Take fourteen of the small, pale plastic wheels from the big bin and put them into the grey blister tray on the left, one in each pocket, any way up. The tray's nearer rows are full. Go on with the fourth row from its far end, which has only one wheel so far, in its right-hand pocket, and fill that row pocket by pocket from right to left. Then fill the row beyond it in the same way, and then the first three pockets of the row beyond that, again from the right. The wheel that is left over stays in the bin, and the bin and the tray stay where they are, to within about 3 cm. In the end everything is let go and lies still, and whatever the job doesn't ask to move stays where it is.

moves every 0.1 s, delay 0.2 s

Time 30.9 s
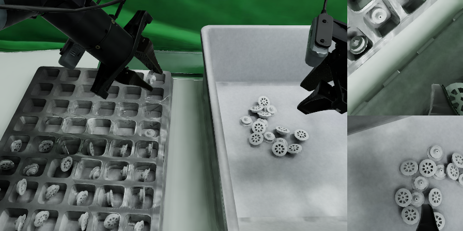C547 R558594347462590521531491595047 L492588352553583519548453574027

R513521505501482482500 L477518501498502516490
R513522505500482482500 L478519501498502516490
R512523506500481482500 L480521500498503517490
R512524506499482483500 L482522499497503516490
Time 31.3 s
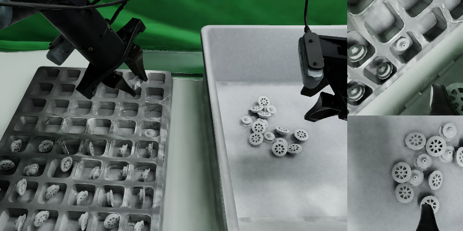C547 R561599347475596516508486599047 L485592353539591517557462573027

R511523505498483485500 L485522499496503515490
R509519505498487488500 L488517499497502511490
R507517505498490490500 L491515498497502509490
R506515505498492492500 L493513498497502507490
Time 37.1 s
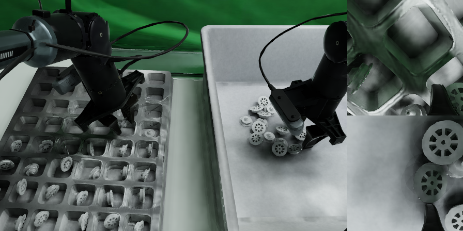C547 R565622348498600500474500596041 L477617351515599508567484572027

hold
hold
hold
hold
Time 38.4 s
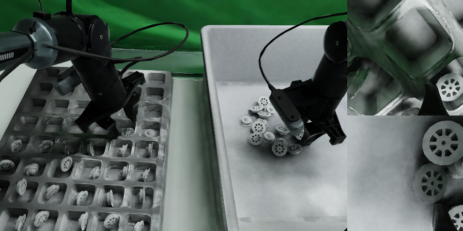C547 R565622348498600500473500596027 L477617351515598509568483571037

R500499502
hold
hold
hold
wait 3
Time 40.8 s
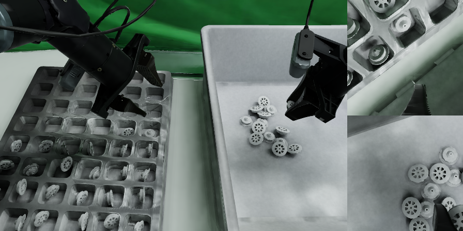C547 R554600347458589516535500594027 L492596349553583517544456578053

R487482501495519516490 L517482499500496486500
R487482501495518516490 L518483499500496486500
R486482501494518516490 L518483499500496486500
R486483501494518517490 L520483499499496486500
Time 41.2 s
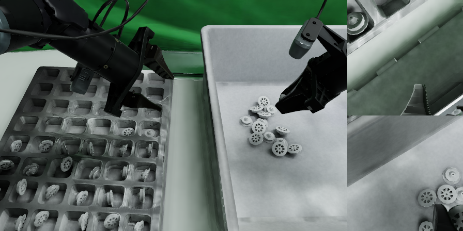C547 R549596347446582520551513585027 L498592349564575518533452581053

R486482501493518517490 L522483498499496485500
R486482502492518517490 L523483498499496485500
R485482502492517517490 L524484498499497486500
R484482502491516517490 L526485499498497486500
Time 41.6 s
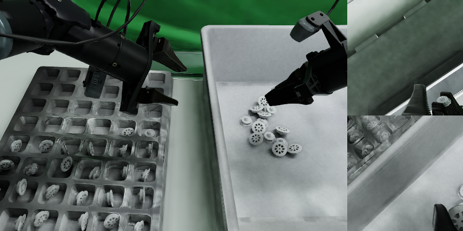C547 R543592348436573523562531572027 L504588349574565520521450584053

R482481502491516517490 L527487500498497486500
R479481502491515517490 L529489501497497486500
R477481503491514517490 L531492502496497486500
R479483503492511515490 L532494503497498488500
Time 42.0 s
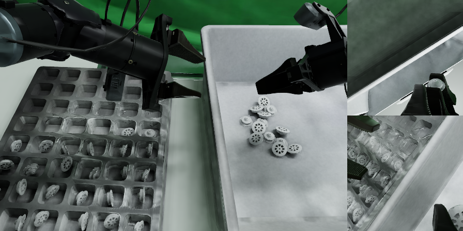C547 R538587349428563528566550557027 L513582348582553521511449586053

R484486502494508511490 L529495505499499490500
R488490502495506508490 L524495505500499492500
R492494501497504505490 L517496505500499494500
R493496501498503504490 L514497504501500496500
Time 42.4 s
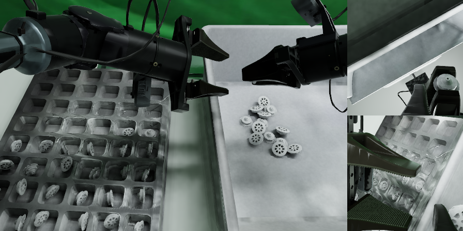C547 R532583350422554532563564545027 L523581349587544521503452588053

R495497502498503503490 L512497504502501498500
R495498502498502502490 L511498504
R496499502498502502490 L510499503502501499500
R496499502 L508500503
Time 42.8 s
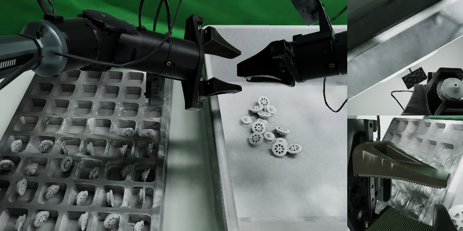C547 R530581350421552532561568542027 L528580350589540521501452587053

R497499502 L508501503501501499500
R498499502 L509501503
R499499502 L507500502
R500499502 L504500501
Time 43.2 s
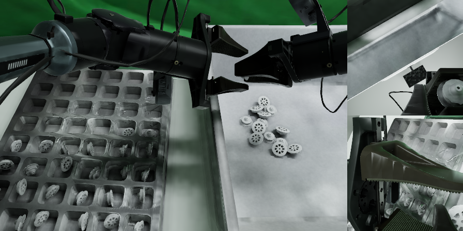C547 R529581350420551532560569540027 L530581351590540520502450587053

L502499502
L500500502
hold
hold
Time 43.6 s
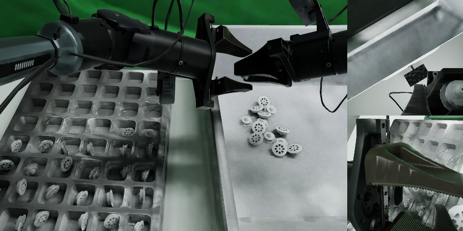C547 R529581351420551532560569540027 L532581351590539520503450587053

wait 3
R499499500500500500508 L501501501500500499460
L501501501500500499460
L501501500500501500468
L500501500501501500481
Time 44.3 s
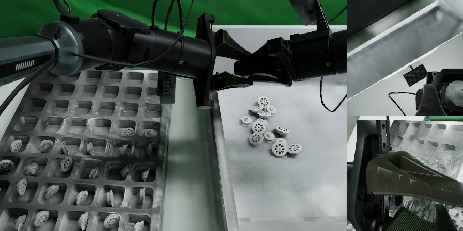C547 R529581351420551533561569540027 L532581351590539520502450587033

L500501500501501500481
L500501500501501500481
R500500499500500500521 L500501500
R500500499500500500521 L499500500
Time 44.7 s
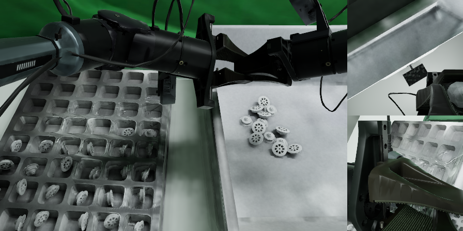C547 R529581351421551533561569540027 L532581351590539520502450587027

R510498496501501498512 L490497498500499500490
R520497493502502497500 L482494496499497500490
R527501489503499491500 L468494495497496503490
R531505489505496486500 L459492496495495505490
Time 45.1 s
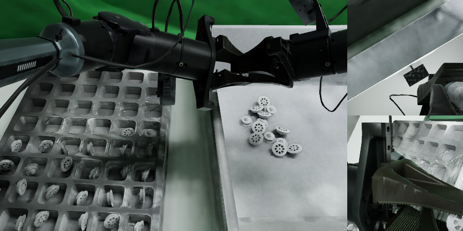C547 R529581351421551533561569539047 L531582350590539520502451587027

R527508488505494485500 L460492497495495506490
R524511487505492484500 L459498495492496508490
R523512487505490483500 L457503494491496509490
R520511489504491485500 L464504494491497508490
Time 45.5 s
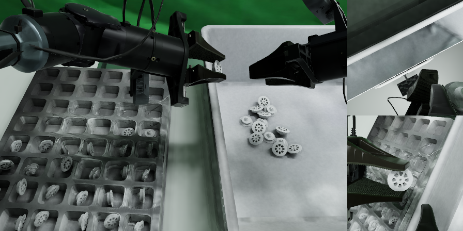C547 R537582349427559534568559543048 L519580351586545524498455589027

R520511490504489483500 L462507495490496510490
R521511491505487481500 L460509496489495512490
R517507493505490485500 L470507496492497509490
R517510492504489484500 L469507497492496510490
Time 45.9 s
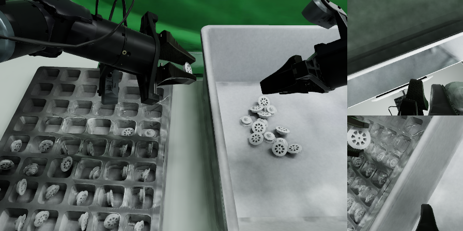C547 R543586346434570529572546552048 L507582351580555524496465593027

R518512491504487483500 L466507499491495511490
R519513491503485480500 L462509500489492513490
R520516491503484478500 L460510500489491514490
R519518491501483478500 L461511500489491515490
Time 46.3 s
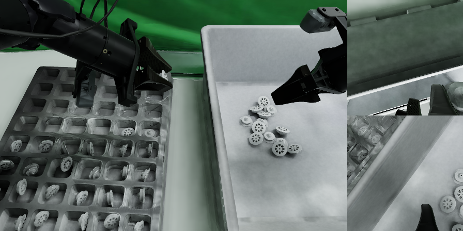C547 R548589345444579526572531562048 L498587351572566522494475597027

R519521491500483478500 L462512500489491515490
R518523491499482478500 L463514501489490515490
R518524492499482478500 L463518501489490515490
R517525493498482478500 L463523501488489515490
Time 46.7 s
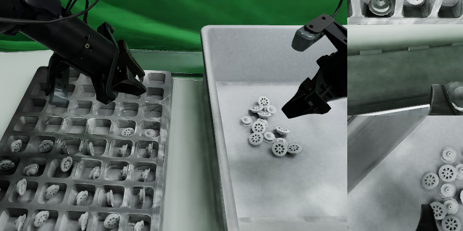C547 R553594343459589520566513574048 L486590352558579520487484598027

R517525493497482478500 L464526500488489515490
R516525494496483479500 L466528500488490515490
R514524494496485482500 L471527500489491514490
R512520495496488485500 L476523499491493511490
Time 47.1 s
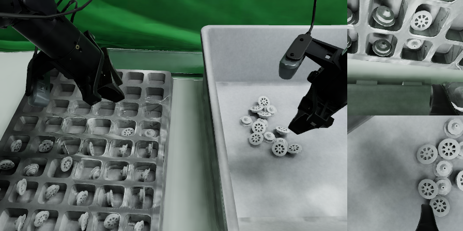C547 R556601341478597512552501585048 L476597353543588517477493597027

R510517496496490488500 L481520499492494509490
R509514497496492490500 L485517498493496507490
R508513497497493492500 L488515498494497506490
R508511497497494493500 L489513498495498506490
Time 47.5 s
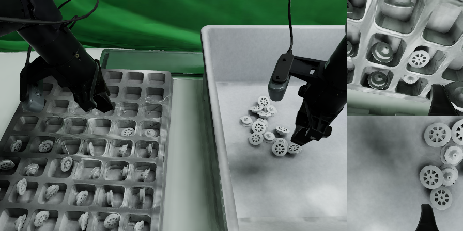C547 R558607340490599507541498591048 L470604354532594512470498595027

R507508497497495495500 L491509498496499505490
R506508497497496496500 L492507498497499503490
R506509497497497496500 L493507498497499503490
R506511497496498496500 L494508497497499502490
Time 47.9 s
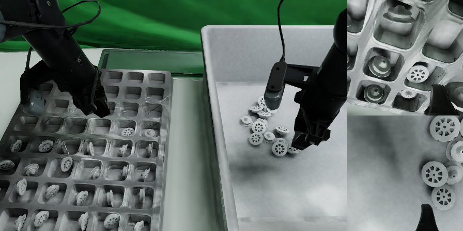C547 R559610340495600505537497593048 L468608354529595509468501595027

R505512497496498497500 L494509497497500503490
R505508497497499497500 L494507498497500502490
R505505497498499498500 L494505498498500502490
R505503497 L494503498
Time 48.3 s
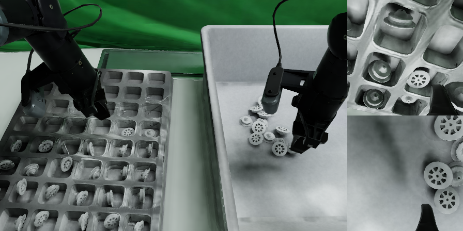C547 R559613340496600502536499593048 L468609354528596507467502594027

R505503498 L495501498
R505502498 L495501498
R505502498 L495501498
R505503497 L494501498
R505502498 L494501498
R505503498 L495501498
R505502497 L496501498
R505502497 L496501498
R505503497 L496501498
R505503497 L496501498
R505502498 L496501498
R505502497 L498500499
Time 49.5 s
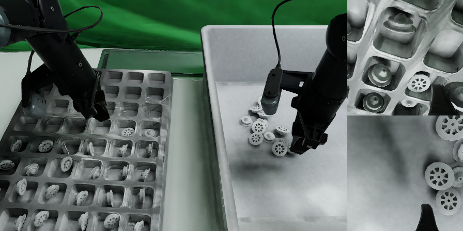C547 R559613340496600502536499593048 L467610353527596507468503595027

R505502497
R505503497
R505503497
R505503497
R505509498499499498492 L499506500
R506514497499499498492 L499510499
R506517497499499498495 L499513499
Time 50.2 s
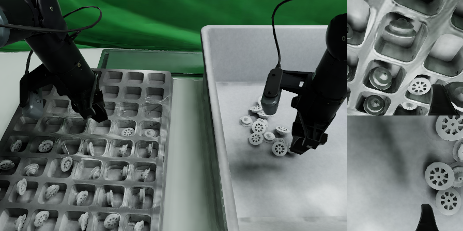C547 R559613340496600502536499593046 L467610353527596506467503594027

R505517498 L499514499
R505515499 L499513501
R505513499 L499512501
R505513499 L499511501
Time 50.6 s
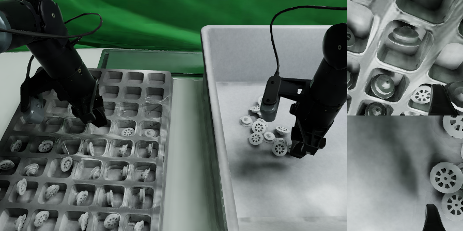C547 R559617339497600501536500593040 L466613352526596504467505594027

R505513499 L500511501
R505511499 L500509501
R505508498 L500507501
R505505498 L500505501
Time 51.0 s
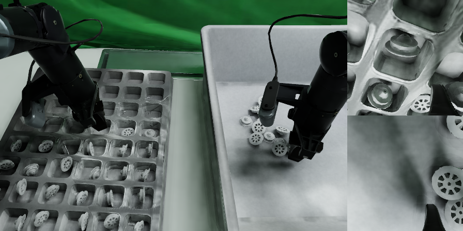C547 R560620339497600501535500594040 L466616352526597505467504594027

R505504498 L501504501
R505504499 L501503500
R505504499 L501502500
R505504499
